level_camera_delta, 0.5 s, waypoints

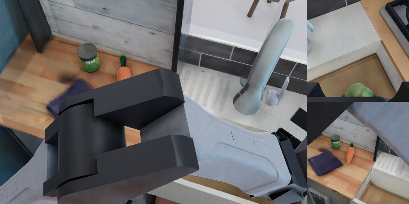R 231 643 217, 36 78 51, 76 8 -64, 43. Camera 766, 0 86 51, 100 0 0

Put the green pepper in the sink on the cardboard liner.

R504541513492493499490
